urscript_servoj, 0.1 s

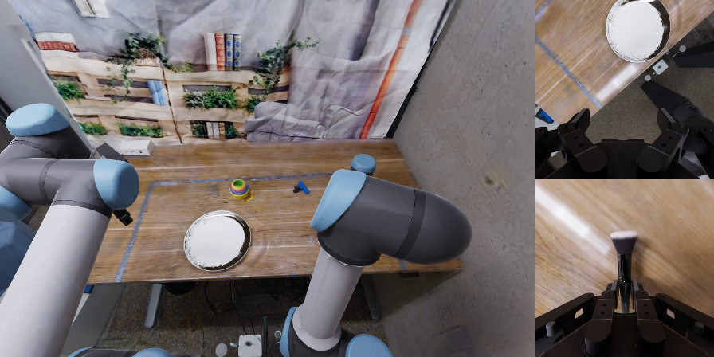R joints -206 -72 117 -135 -90 -65, 514 -357 50, -1 0 -100, 63 -78 -1, 16. L joints -185 -114 103 -81 -92 37, 333 346 394, 3 -3 -100, -67 -74 1, 85. Camera -59 -22 940, 66 -2 -75, -5 -100 -1
servoj([-3.6036, -1.2494, 2.0392, -2.3523, -1.5701, -1.1404]) # right
rq_move(208) # right
servoj([-3.2373, -1.9827, 1.7950, -1.4123, -1.5995, 0.6391]) # left
rq_move(0) # left

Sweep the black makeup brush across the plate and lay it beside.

servoj([-3.6035, -1.2614, 2.0348, -2.3425, -1.5700, -1.1401]) # right
rq_move(255) # right
